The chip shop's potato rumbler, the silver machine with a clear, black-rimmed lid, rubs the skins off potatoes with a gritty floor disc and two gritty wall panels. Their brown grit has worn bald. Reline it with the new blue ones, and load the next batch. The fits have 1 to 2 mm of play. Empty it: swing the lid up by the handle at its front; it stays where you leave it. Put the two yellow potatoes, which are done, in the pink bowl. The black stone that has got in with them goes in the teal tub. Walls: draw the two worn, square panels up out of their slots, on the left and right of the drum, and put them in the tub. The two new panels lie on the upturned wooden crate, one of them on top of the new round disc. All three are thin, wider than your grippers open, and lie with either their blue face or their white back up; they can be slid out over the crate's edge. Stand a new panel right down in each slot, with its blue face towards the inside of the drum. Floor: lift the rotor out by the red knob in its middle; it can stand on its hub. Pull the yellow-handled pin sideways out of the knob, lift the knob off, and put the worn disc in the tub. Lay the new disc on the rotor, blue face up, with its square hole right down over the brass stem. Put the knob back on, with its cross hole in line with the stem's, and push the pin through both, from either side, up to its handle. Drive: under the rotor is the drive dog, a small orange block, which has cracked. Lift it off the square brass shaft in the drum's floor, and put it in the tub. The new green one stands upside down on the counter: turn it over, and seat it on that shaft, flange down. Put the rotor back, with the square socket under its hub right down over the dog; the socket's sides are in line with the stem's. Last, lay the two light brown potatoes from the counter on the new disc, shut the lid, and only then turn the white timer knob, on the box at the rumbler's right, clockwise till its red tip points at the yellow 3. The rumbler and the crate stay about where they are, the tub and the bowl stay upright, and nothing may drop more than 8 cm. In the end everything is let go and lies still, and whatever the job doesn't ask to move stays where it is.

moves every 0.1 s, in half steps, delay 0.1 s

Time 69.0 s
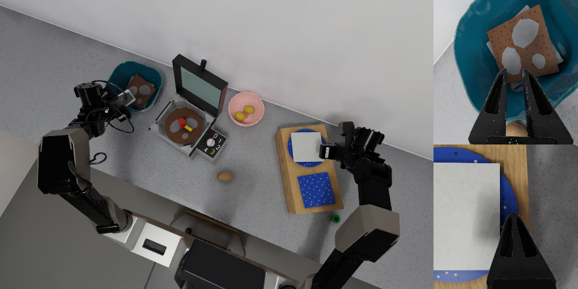C576 R606703300499586550600500501000 L417696348522563575549559436017

L496494502
L496496502
L496496502
hold
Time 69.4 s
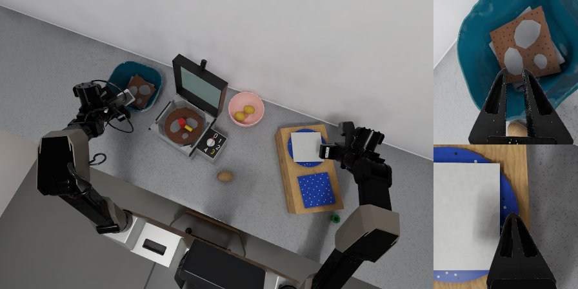C576 R606703300499586550600500501000 L417696348522563575549559436017

hold
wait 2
R498504496500502500500
R498510494500506500500
R497510493
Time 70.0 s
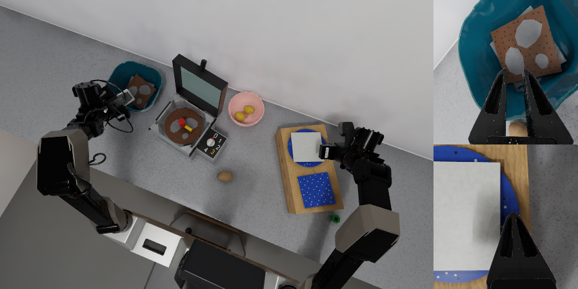C576 R606704300500586550600501499000 L417695348522563575549560436017

R498508494
R501510497
R501508497
R501510497
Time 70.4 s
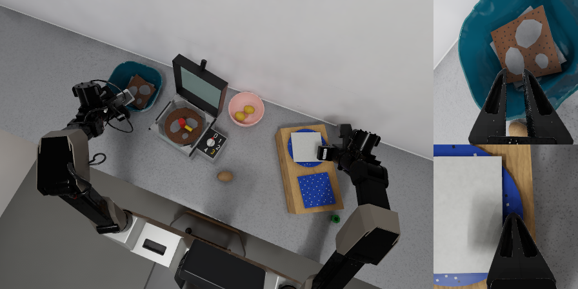C576 R605706299500587550600501499000 L417695348522563575549560436017

R502510499
R502510499
R502514499
R501520497
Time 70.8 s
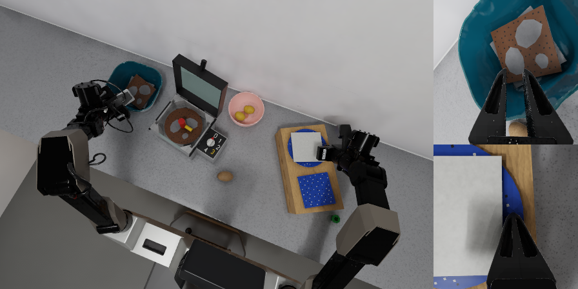C576 R606706300500586552600500499000 L417695348522563575549560436017

R500500500500500500500
R500500500
hold
hold
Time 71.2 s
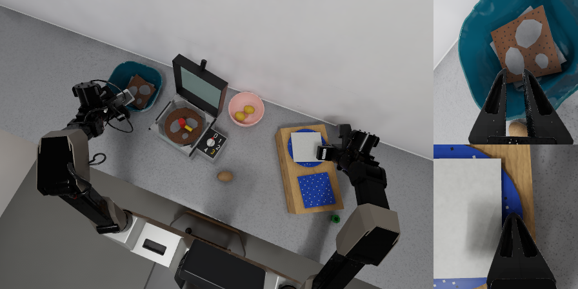C576 R606706300500585552600500499000 L417695348522563575549560436017

R482504499
R465502499
R452502500
R452502498
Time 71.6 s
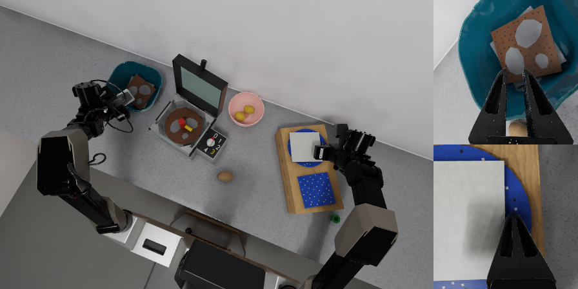C576 R601706300501585552600500499000 L417695348522563575549560436017

R454502498
R454502498
R456502499
R461502499
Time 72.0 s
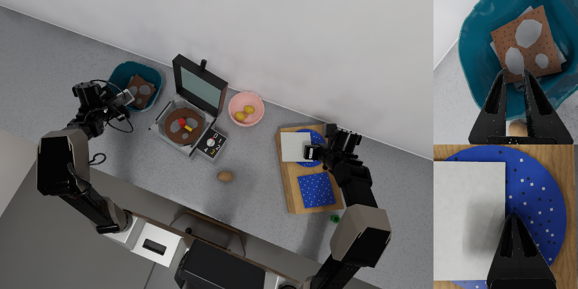C576 R593706301501585552600500499000 L417695348522563575549560436017

R478488498
R493474499
R506458500
R512444504
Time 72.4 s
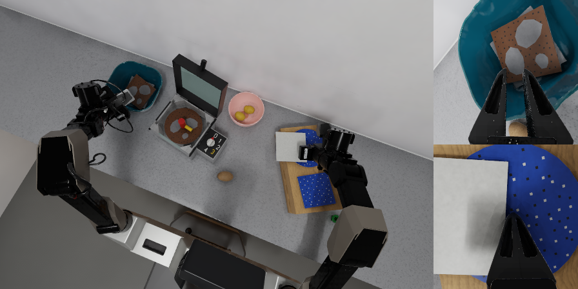C576 R590703300500587550600500500000 L417695348522563575549560436017

R509458505
R507480506
R503496501
hold
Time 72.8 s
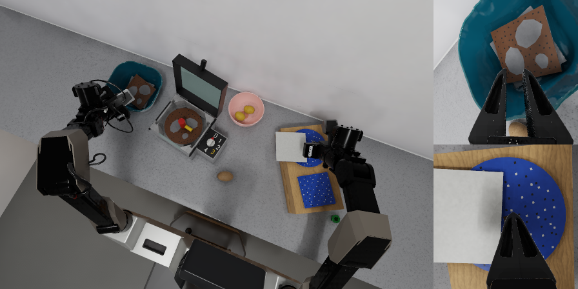C576 R590698300500586552600500499000 L417695348522563575549560436017

hold
hold
R508500492502500499500 L525494487492496490510
R511500485 L548486474483494481510
R513498479500498500500 L566478466482494477506
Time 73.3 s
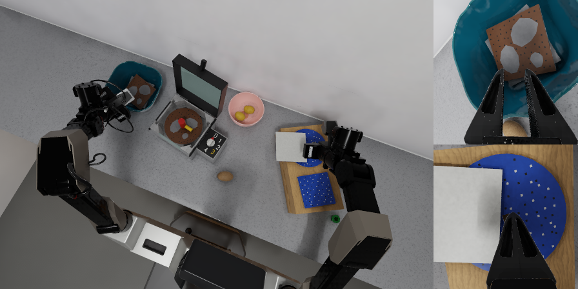C576 R591699299500586551600500499000 L419696345523567571555551434026

R511496480 L572470465484494476500
R508496488 L556476474489496483500
R505498487500498500500 L556478472490496482500
R507498486 L562480467486492478500
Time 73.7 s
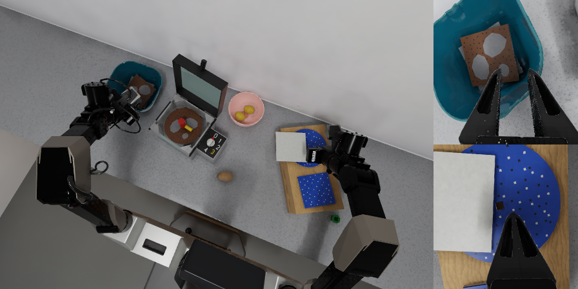C576 R593698296499586551600500501000 L430692340529570565566535433027

R508498488 L553484471489496483500
R509498485500498500500 L558484472489498483500
R509498481 L564486467484492478500
R510498483 L557488470488496481500
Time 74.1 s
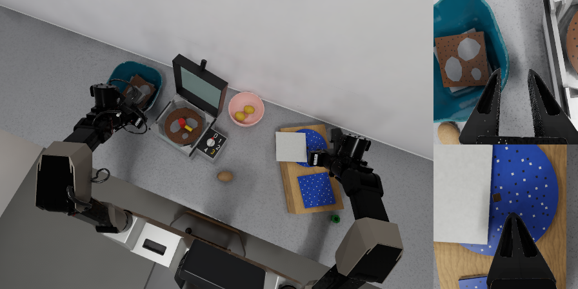C576 R595699293499586551600500502000 L440690334535572560574518435027

R510496483502498499500 L559486469490496482500
R511498480 L565490464486492478500
R512500482500498500500 L560492466488496481500
R512498482 L562496466488496481500
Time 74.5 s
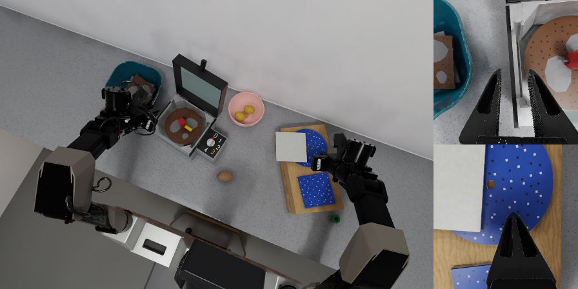C576 R597698289498586551600500503000 L451688329542571556579503438027

R511498480500496500500 L567496463486492478500
R509498481 L562498466490496482500
R512498482 L562498466490496482500
R511498480502498499500 L567498463486492478500
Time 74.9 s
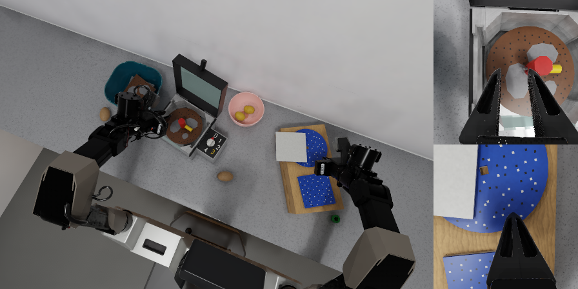C576 R598699286497586550600500505000 L462687323548570553582485445027

R511498480 L562500466490496480500
R509498481500498500500 L563502465490496482500
R509500479 L570504464487492479500
R509500481 L566502466490496480500
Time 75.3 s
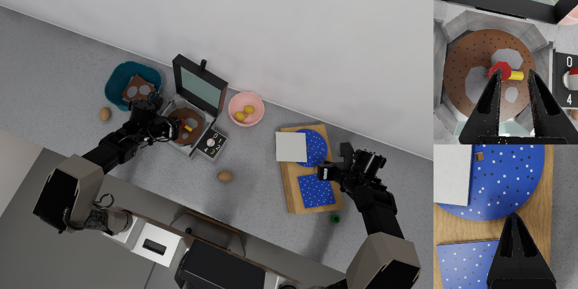C576 R600699282496586550600500507000 L474687318555566552582468453027

R511500480502498499500 L566504466490496480500
R511500480 L570508464486494478500
R511500480500498500500 L563508465490496480500
R509500481 L563514465489496483500
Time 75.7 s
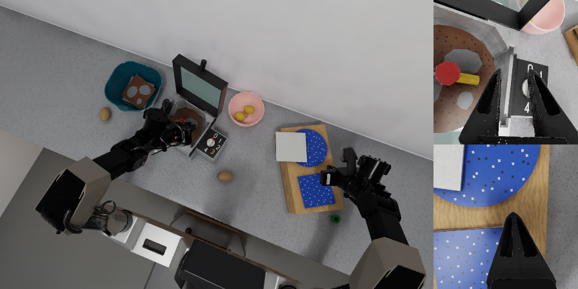C576 R602699278496586551600500508000 L486686313562560551579453460027

R511500480 L570514464487494479500
R509500481500498500500 L565514469488496481500
R510500483 L566518466488496481500
R511502480502498499500 L570518466486494478500
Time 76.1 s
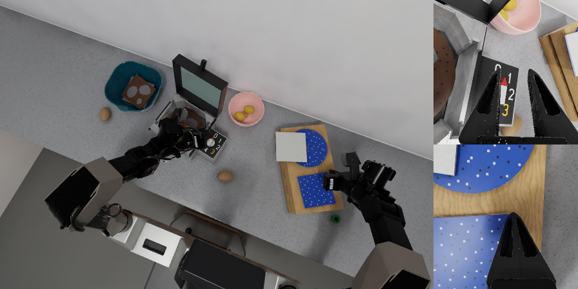C576 R604699274495586550600500510000 L498686309567554551573439469027

R510504483 L564520467488496481500
R510504483500498500500 L565524469489496483500
R508504482 L571522468487494479500
R508504484 L563524469488496481500
